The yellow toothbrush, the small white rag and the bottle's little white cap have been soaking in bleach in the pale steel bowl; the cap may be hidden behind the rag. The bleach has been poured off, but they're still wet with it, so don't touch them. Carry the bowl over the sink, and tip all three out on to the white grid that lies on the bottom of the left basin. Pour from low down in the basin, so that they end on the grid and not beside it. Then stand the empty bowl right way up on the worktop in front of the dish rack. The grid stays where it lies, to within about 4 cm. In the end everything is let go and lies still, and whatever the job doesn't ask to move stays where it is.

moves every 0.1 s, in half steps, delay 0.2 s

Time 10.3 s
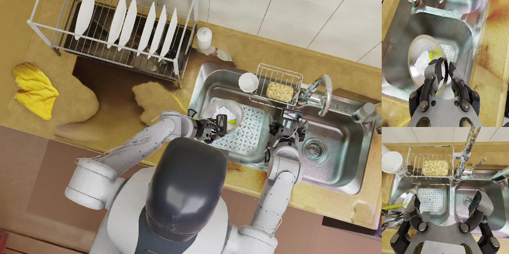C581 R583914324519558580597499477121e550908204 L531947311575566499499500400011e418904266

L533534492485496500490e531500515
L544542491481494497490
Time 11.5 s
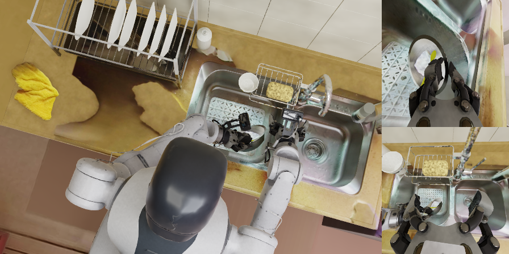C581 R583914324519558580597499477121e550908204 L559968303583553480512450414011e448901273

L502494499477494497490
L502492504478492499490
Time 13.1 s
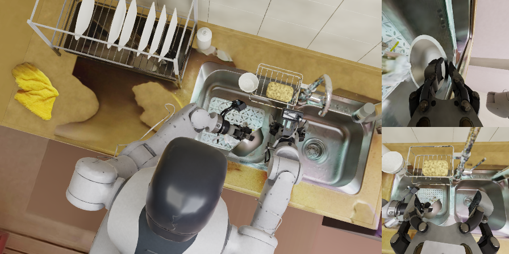C581 R583914324519558580597499477121e550908204 L560963311586542472532411467011e454897281

L489492529479488503490
L488490527479488503490
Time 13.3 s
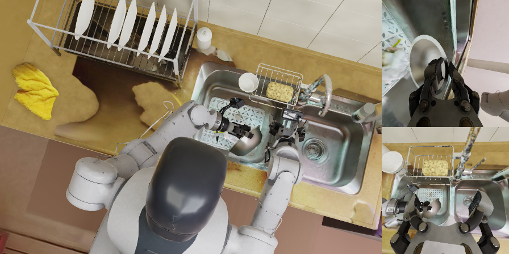C581 R583914324519558580597499477121e550908204 L558963313586542471535410475011e455896283

L489496516487494501490
L489496516491494500490
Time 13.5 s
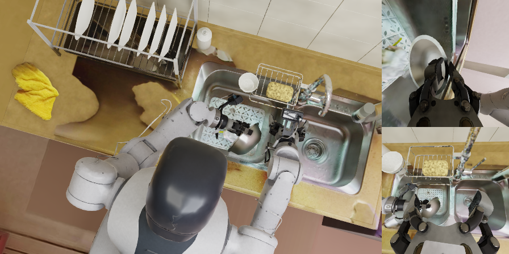C581 R583914324519558580597499477121e550908204 L558962316587540472537408483011e455896284

L487498515487492501490
L486498517487492501490
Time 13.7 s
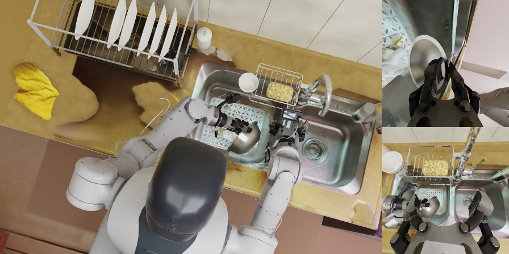C581 R583914324519558580597499477121e550908204 L557961317588539472537408488011e455896284

L491500509492494501490
L491500509492494501490e485504505
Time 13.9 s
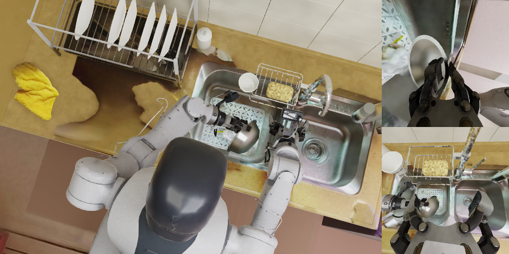C581 R583914324519558580597499477121e550908204 L556961319588538473538408493011e454896284

L489498509491494500490e483504506
L484502509493496503490
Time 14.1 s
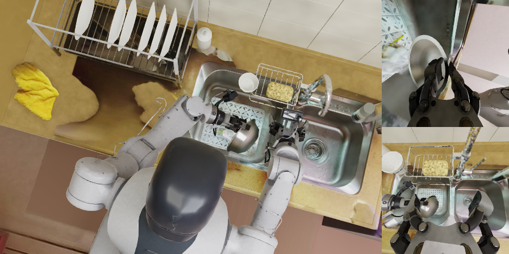C581 R583914324519558580597499477121e550908204 L556960320589537474538407497011e454896284

L487498510492494501490
L492500506494496501490
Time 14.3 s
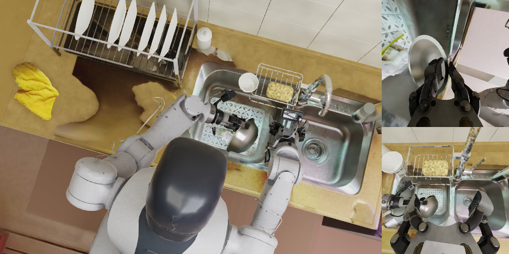C581 R583914324519558580597499477121e550908204 L554960321589537474538408500011e452897285

L495504502
L496502502
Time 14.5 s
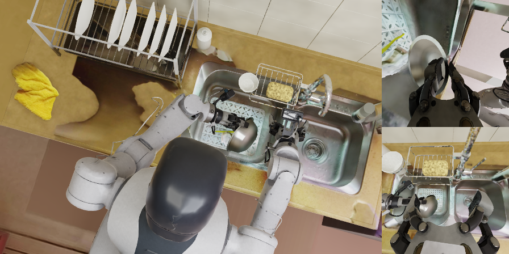C581 R583914324519558580597499477121e550908204 L554960322590536475538408503011e452897285

hold
hold
